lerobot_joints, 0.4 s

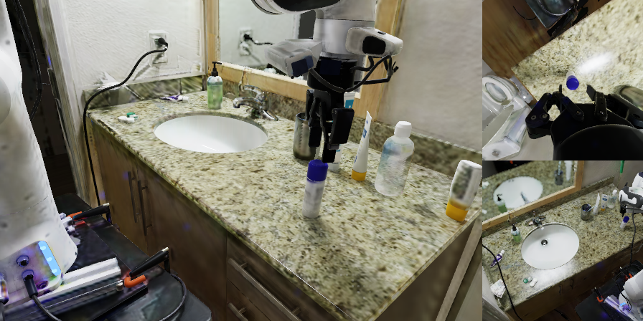R joints -17 3 -21 -126 1 127 -1, 414 -325 140, 0 0 -100, 62 79 0, 64. Camera -89 -585 377, 67 60 -43, 68 -74 2
{"j1.pos": -17.4, "j2.pos": 2.8, "j3.pos": -21.0, "j4.pos": -125.9, "j5.pos": 0.7, "j6.pos": 127.1, "j7.pos": -1.4, "grip.pos": 73}

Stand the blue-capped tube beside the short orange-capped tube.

{"j1.pos": -17.7, "j2.pos": 8.0, "j3.pos": -20.7, "j4.pos": -129.5, "j5.pos": 3.0, "j6.pos": 135.5, "j7.pos": -3.0, "grip.pos": 73}
